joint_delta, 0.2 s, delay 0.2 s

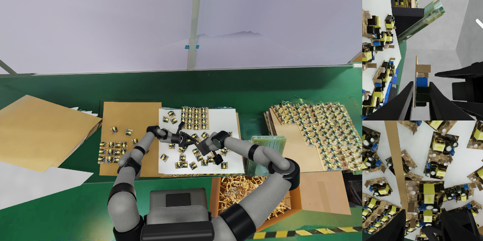R joints -82 52 -100 -106 -84 -38 -14, 358 -152 121, 20 13 -97, -56 83 0, 35. L joints -32 6 -43 -49 66 63 -62, 402 -110 87, -20 -98 1, 2 1 100, 16. Camera 63 -5 1163, 40 -3 -91, -4 -100 1

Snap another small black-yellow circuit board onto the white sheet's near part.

R495494499496502493498501 L500500500500500500500484
